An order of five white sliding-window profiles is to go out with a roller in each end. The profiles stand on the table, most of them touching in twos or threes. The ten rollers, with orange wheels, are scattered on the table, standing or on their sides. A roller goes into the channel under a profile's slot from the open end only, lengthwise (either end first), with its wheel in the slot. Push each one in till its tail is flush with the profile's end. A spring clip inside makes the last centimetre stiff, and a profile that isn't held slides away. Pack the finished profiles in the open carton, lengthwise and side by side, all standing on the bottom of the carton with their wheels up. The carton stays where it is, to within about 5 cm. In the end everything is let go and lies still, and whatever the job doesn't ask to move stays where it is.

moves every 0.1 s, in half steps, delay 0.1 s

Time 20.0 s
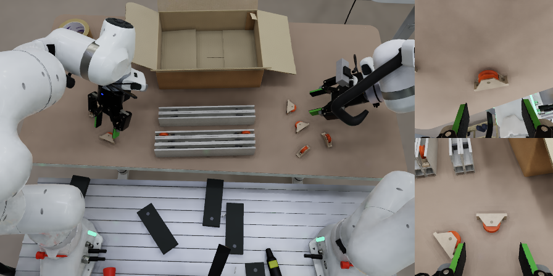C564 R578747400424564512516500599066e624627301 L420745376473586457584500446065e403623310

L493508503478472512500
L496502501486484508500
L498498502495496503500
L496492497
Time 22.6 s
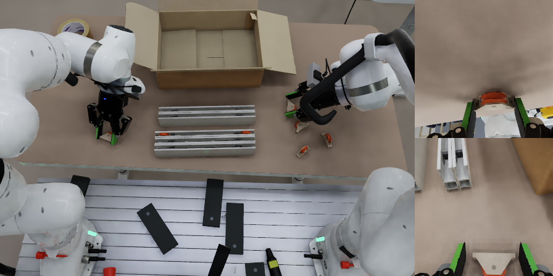C564 R561755402425565512516501599066e611625314 L418755374474579444591500459050e402625326

R504502503502500500460 L502506502500500500460
R498500502500498500460e489500502 L502496502509512493460
R498502500500500500460 L501486504520524489490
R500502500500500500460 L504480503527530486490
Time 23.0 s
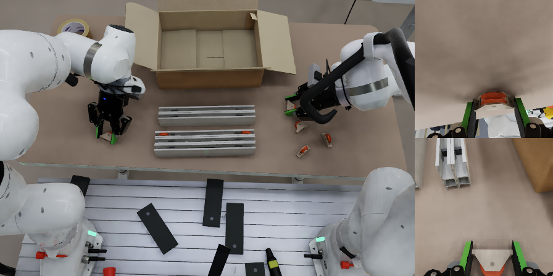C564 R562755403424564512516500599050e609625315 L418755374474579445590499456050e402625325

R500502500500500500460 L502482498523528486490
R500478500499494494460 L505496509519526485490
R500452498500488490490 L502502511519526483490
R504430503500486488490 L506502511519528481490
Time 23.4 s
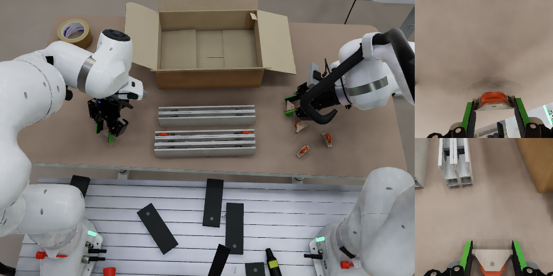C564 R561753402426566509512500599050e611625313 L418751376473591468577500436050e403623304

R509434497498486487490 L505502509519528481490
R501454492497482481490 L505504509518528481490
R495454493499480482490 L506504511516528478490
R498470486499480482490 L506502511514528476490
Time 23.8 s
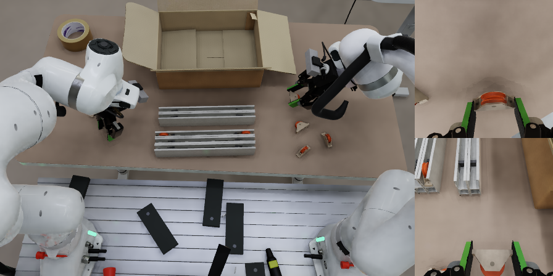C564 R562741402433574501501499600050e620626304 L419751379481597485561500421050e401624291

R503480482499478480490 L506502511514528476490
R497494481500474476490 L507504509512528476490
R495498481500472474490 L507502509512528476490
R497504479502472474490 L506502511511526473490
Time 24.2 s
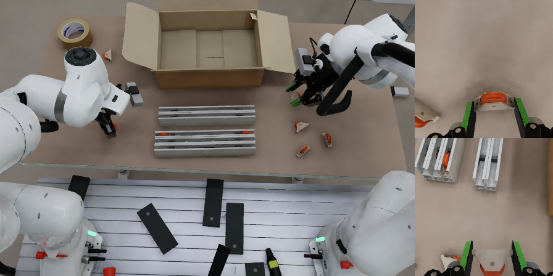C564 R561737399445583491483499599050e619625302 L420752381495600498543500410050e396626284

R499502480506472475490 L508500512511526473490
R499502480506472475490 L507502509507528473490
R497500479508472475490 L509500510506528475490
R497500479508474475490 L508500512505528472490
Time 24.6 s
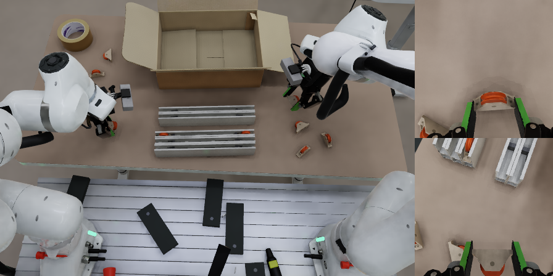C564 R560738395464592486462499593050e616625301 L421752383513599503524500403050e389626283

R498502477510474477490 L508502512505528472490
R500502476512472478490 L508502512501528472490
R500502478512472478490 L508502514500528474490
R499502480514474478490 L508500514498528473490
